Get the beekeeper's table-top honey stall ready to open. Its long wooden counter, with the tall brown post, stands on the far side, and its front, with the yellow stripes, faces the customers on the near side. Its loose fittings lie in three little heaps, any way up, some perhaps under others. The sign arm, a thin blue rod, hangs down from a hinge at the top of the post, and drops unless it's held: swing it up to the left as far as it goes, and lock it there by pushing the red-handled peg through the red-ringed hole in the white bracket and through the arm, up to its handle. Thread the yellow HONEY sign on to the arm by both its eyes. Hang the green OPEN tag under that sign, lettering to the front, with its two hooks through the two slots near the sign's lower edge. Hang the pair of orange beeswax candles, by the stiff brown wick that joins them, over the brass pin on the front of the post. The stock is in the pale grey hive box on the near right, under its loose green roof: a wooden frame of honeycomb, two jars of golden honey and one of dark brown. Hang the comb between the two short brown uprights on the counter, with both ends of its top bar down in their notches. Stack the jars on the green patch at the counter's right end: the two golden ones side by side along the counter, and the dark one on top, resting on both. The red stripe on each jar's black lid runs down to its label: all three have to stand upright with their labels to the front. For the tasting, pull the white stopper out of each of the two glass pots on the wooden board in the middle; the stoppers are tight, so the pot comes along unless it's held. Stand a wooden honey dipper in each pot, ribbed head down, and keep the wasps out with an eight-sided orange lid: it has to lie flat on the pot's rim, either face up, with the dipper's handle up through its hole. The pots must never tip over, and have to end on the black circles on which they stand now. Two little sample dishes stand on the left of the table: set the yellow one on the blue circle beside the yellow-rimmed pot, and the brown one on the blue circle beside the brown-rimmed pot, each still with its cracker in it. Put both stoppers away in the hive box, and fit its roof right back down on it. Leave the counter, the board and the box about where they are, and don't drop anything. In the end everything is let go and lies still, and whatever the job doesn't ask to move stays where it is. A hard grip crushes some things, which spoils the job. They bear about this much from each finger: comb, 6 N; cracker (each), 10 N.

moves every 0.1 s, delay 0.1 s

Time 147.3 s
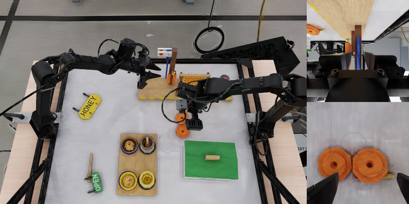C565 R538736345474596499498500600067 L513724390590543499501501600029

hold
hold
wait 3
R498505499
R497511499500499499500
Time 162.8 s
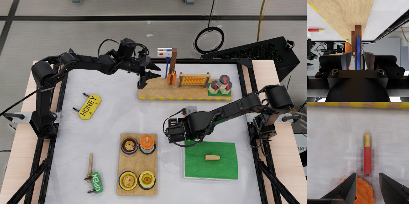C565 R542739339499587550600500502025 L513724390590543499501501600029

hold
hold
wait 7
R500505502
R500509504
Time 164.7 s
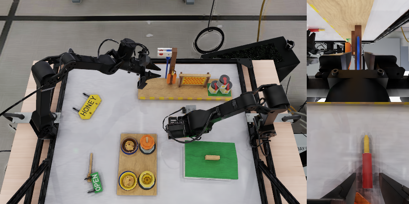C565 R542747344499587549600501501025 L513724390590543499501501600029

R500504502
hold
R499500500500499500481
R500500500500500500481
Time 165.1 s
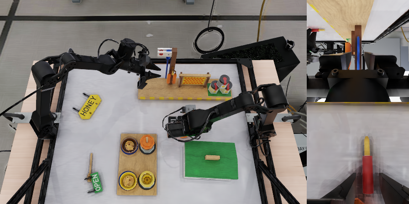C565 R542748344499587549600501501014 L513724390590543499501501600029

R500500500500500500490
hold
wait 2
R500495500
R500488499
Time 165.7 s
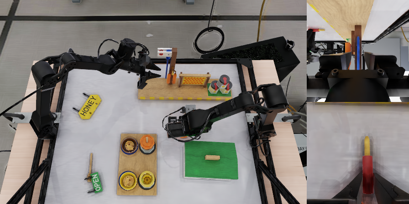C565 R541747344498587549600501501012 L513724390590543499501501600029

R499481500
R501479500
R500486500
R500495500
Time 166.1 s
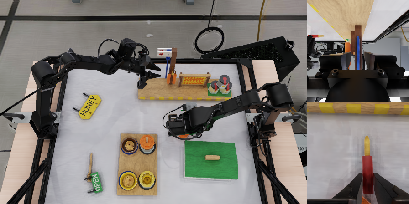C565 R542740344499587549600500502012 L513724390590543499501501600029

hold
hold
hold
R486491505498501506490
R454461520494503523490
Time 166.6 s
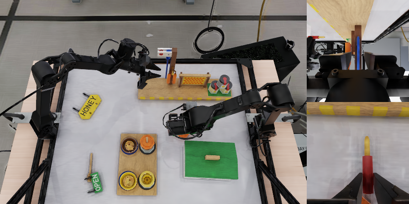C565 R538737346493588547600508500012 L513724390590543499501501600029

R425415545494504542490
R423374566499504553490
R458414545502502533490
R479417541505502527490
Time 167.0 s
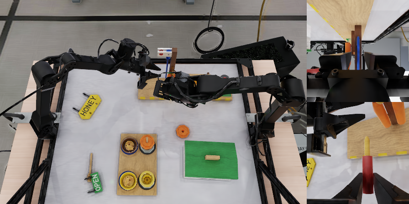C565 R514700366450573547581559495012 L513724390590543499501501600029

R489429533506501522490
R494449525505502515490
R499489505502500503490
R499502499
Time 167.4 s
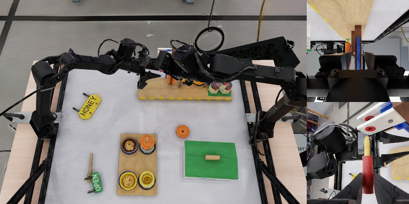C565 R512685373440562551571571498012 L513724390590543499501501600029

hold
hold
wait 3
L505502500
L509504500
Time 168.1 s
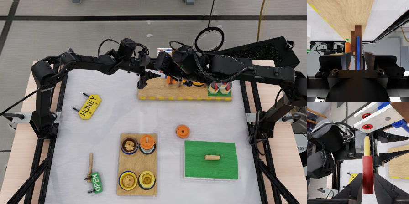C565 R512685373440561551570571498012 L514724390590543499501500600029

L512504500
L512504501
L512504500
L512504500
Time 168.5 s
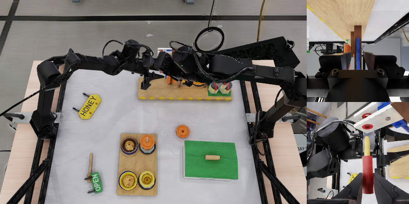C565 R512685373440561551570571498012 L518726390590543499501500600029

L510503500
L507502500
L504500500
hold
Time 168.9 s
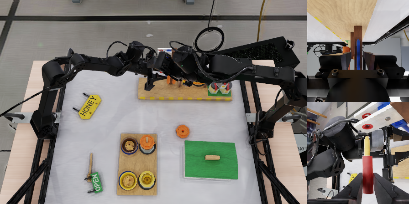C565 R512685373440561551570571498012 L521727390590543499501500600029

L500500500500500500471
L500500500500500500471
L500500500500500500484
L500500500500500500494
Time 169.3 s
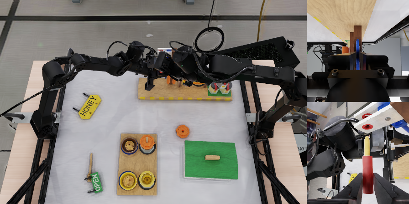C565 R512685373440561551570571498012 L521727390590543499501500600007

L500500500500500500494
L500500500500500500494
L494500500
L489500501500500501494
L487500500500500502494
L487499500500500502494
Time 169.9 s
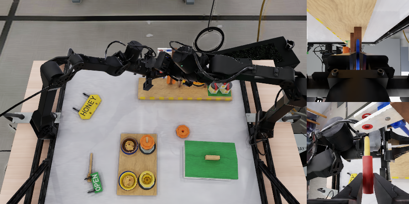C565 R512685373440561551570571498012 L518727390590544499501501600007

L486499501500500502494
L486499500500500503494
L486498500
L486497500500500502494
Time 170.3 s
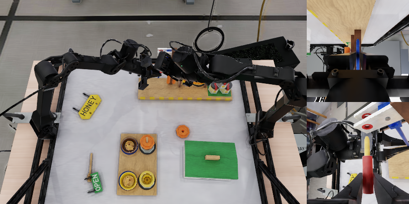C565 R512685373440561551570571498012 L512726391588548499501501600007

L486498500500500502494
L486497499500501502494
L487496500500501502494
L487495500500500503494
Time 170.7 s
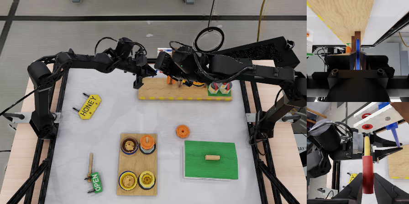C565 R512685373440561551570571498012 L506725391586550499501501600007

L487495500
L487495500500500502494
L487494500500500502494
L487494500500500502494
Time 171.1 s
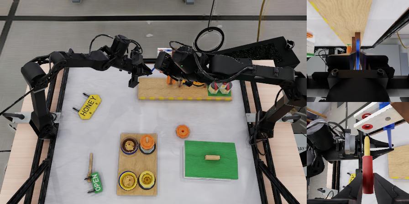C565 R512685373440561551570571498012 L502723391585553499501501600007

L488494500500500502494
L488493500500500502494
L488493500500500503494
L489492500
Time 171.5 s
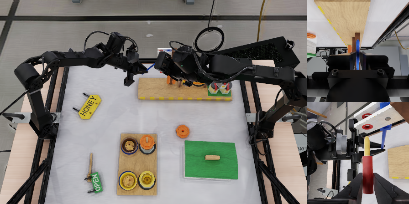C565 R512685373440561551570571498012 L497720391583555499501501600007

L488491499500501502494
L486489500500500503494
L482484500500500504494
L480479500500500504494
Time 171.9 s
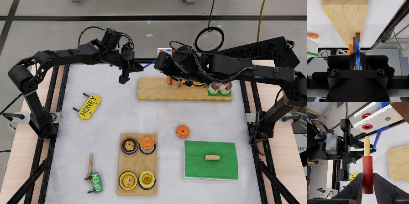C565 R512685373440561551570571498012 L491714391581559499501501600007

L480475500500500505494
L481475499500500505494
L483472499501500505494
L485471500500500505494
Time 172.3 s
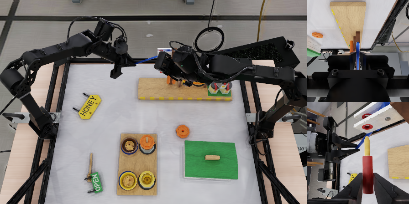C565 R512685373440561551570571498012 L484704391576565499501501600007

L487469500500500505494
L489468499501500504494
L493468499501500504494
L495468499500500505494
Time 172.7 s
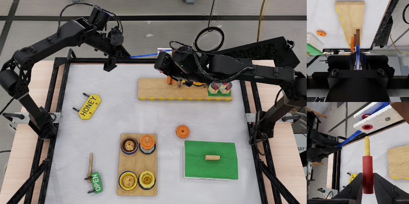C565 R512685373440561551570571498012 L480692391571570498501501600007

L497476499500500503494
L498484500
L499491500
L500492500
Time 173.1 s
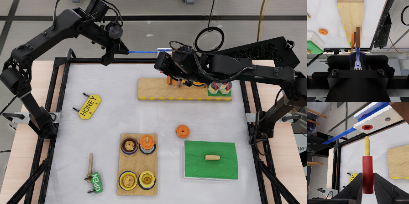C565 R512685373440561551570571498012 L480686391570571498501501600007

L500495500
L500497500
L500498500
hold
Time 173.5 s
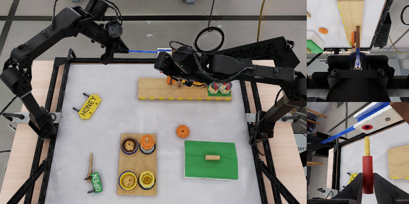C565 R512685373440562551570571498012 L480686391570571498501501600007

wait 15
R500500502
R500500504
R500500504499500500490
R500499505
R500500504
R500500504
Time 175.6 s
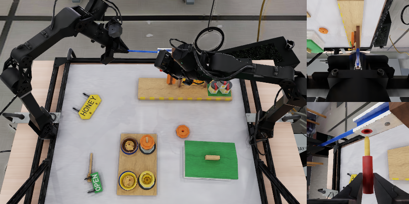C565 R512685375440562551570571497012 L480686391570571498501501600007

R500499505
R500499505
R500500505
R500500504
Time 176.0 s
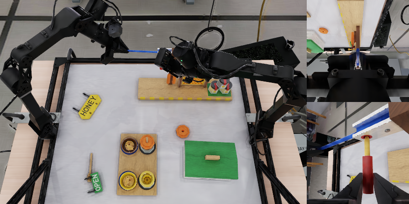C565 R512685377440562550570571497012 L480686391570571498501501600007

R500500504
R500499505
R500499504
R500499505
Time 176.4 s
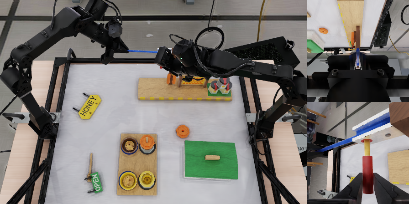C565 R512685378440562550570571497012 L480686391570571498501501600007

R500500505
R500499505
R500499505
R500499505
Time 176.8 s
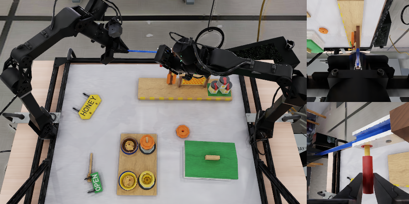C565 R512685380440562550570571497012 L480686391570571498501501600007

R500499505
R500499505
R500499505
R500499504
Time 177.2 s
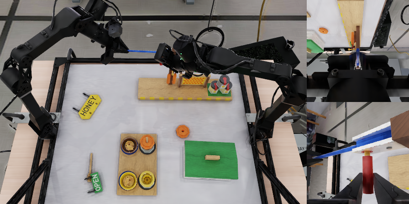C565 R512685382440562550570571497012 L480686391570571498501501600007

R500499504
R500499503
hold
hold
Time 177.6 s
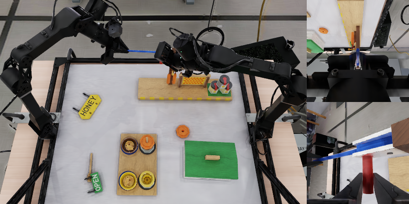C565 R512685383440562550570571497012 L480686391570571498501501600007

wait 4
R500500500500499500516 L500501500
R500499500500499500516 L500503499
R502497495500500500513 L500503500500500501524
R503494490 L500501500500500501524
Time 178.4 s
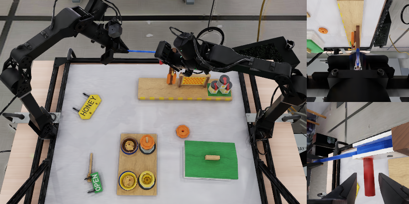C565 R512684382439562550570571498026 L480685391570571499501501600019

R504495490 L495496500500500501519
R503496493 L492494500
R502497493 L490492500
R502497494 L491493500
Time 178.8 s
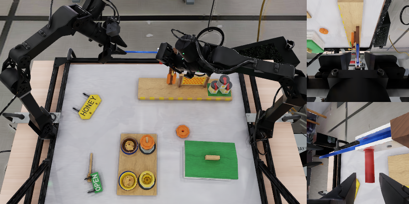C565 R513683379439562550571571498026 L477683391570572499501500600030

R502496494 L495497500
R503496494
R502485496 L501488498500500499500
R501475499 L501474496
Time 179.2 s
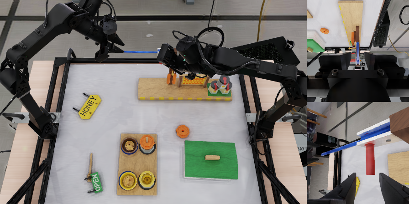C565 R514680377439562550571571498026 L476680391570571499501500600030

R501470500 L503468489503500496500
R501472499 L506470484504500494500
R501471499 L507472482505500493500
R501470500 L507472481505500492500
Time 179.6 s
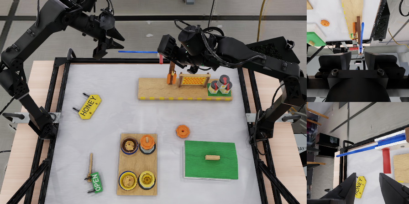C565 R514667377439562550570571498026 L478667385575566502502495600030

R501471500 L507472480506500492500
R500472499 L507472481505499492500
R500482499499500500513 L504482489503499496540
R500494500499500500513 L502493497501500499540
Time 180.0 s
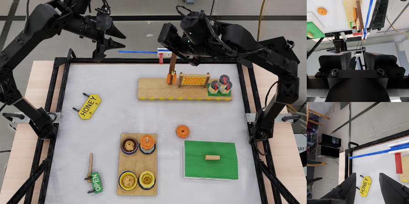C565 R514656377439561550570571497031 L481656378582557507500488599042

R500501500500500499508 L500500501500500500534
L501502501500500500514
L501502501500500500505
hold
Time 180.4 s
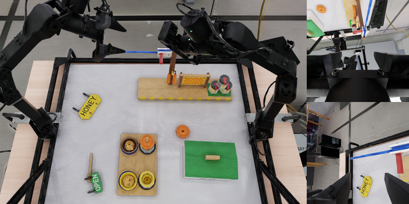C565 R514656377440562550570571497038 L481656379582557507500487599075

hold
L500503499499499501500
L500507497497498502500
L501513493495496504500
L500520491493494505500
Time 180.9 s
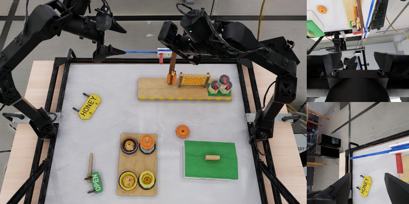C565 R514657377440562550570571497038 L481660377579561507497492600075

L499527487491492507500
L497533485490490508500
L496539482490488509500
L492542480490486510500
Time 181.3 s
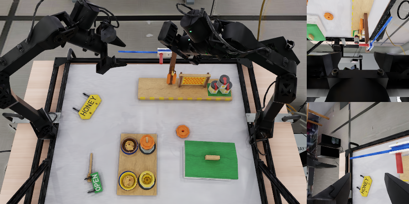C565 R514657377440562550570571497038 L479673370570570510483503598075

L489546478490484511500
L485549477491483512500
L480551477492482511500
L476552478494481510500
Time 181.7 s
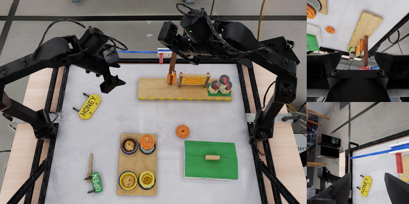C565 R514657377440562550570571497038 L472693360555582516459509591075

L473552480497480510500
L470551482499480509500
L466549484501480507500
L464547488503481505500
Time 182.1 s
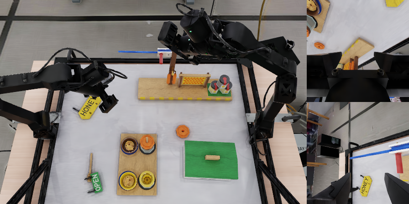C565 R514657377440562550570571497038 L461710353540587528438504578075

L464544492505482503500
L464541495507483502500
L465537497508484500500
L466533500508486498500
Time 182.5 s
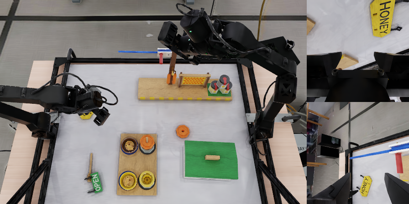C565 R514657377440562550570571497038 L445728351528584547420494560075

L469529503509488497500
L472525504508490496500
L476521505508492496500
L480517505507494496500
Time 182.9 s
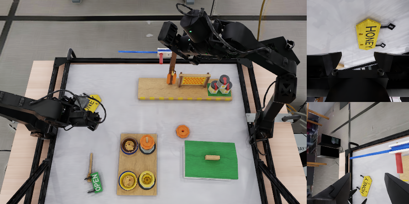C565 R514657377440562550570571497038 L435736352525577558413491549075

L484513505506495496500
L488509504504497497500
L493506502502498498500
L497502501
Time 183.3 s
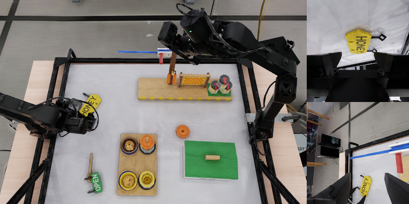C565 R514657377440562550571571497038 L430740354526572564411492545075

hold
hold
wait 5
L502504503
L504508507
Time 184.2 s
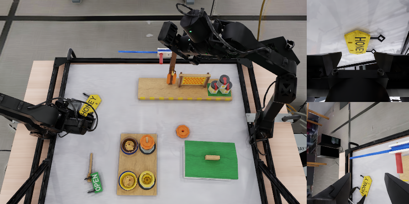C565 R514657377440562550571571497038 L430741355526572565410493544075

L504509509
L504509508
L503509508
L503509508
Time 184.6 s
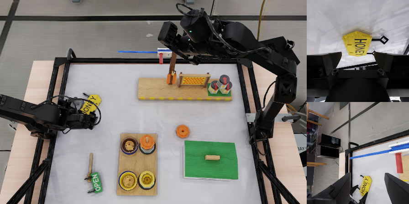C565 R514657377440562550571571497038 L431744358526572564410493544075

L504509508
L504509508
L502505504
hold
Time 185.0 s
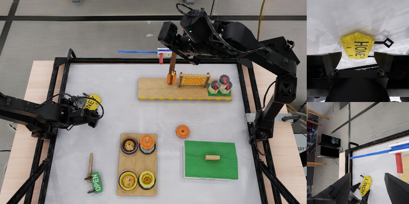C565 R514657377440562550571571497038 L433747361526572564411493544075

L500500500501499500475
L500500500501499500475
L500500500500500500484
L500500500500500500493
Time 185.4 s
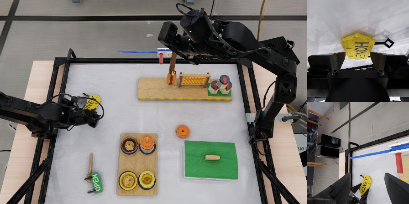C565 R514657377440562550571571497038 L432747361526572565410493544058

L500500500500500500493
L500500500500500500493
L500494500
L500488500
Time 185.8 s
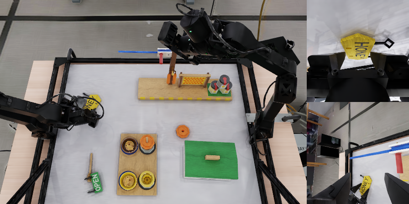C565 R514657377440562550571571497038 L432746360525572565410492544058

L497472505
L493460511
L487454519
L483454525
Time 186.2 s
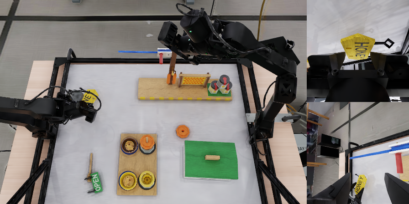C565 R514657377440562550571571497038 L429731366525572564410493543058

L482454527501501500490
L482454526
L486463521501501501490
L489470517
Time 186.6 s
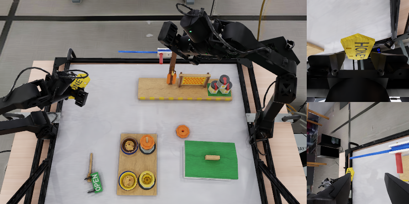C565 R514657377440562550571571497038 L423716374526572564411493544058

L495485508
L498495503
hold
hold
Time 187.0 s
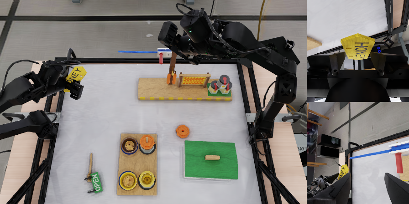C565 R514657377440562550571571497038 L422712377526572565410493544058

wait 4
L501499501
L504499502502502500490
L507499504504505501490
L511500507506507503490
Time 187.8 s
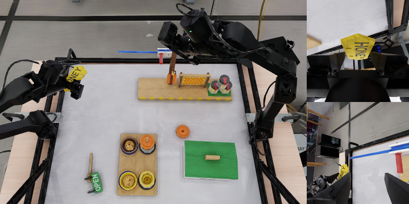C565 R514657377440562550571571497038 L423711377528570566412492546058

L514500509507510504490
L517499510508512504490
L519498512510513505490
L521499513512514506490
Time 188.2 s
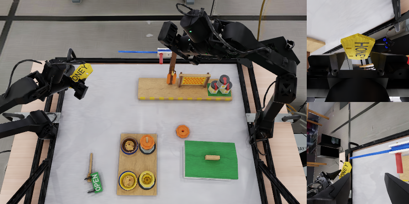C565 R514657377440562550571571497038 L430712381534565568421481558058

L522498513515515507490
L523497513516516508490
L523496512517517508490
L522495512519516508490
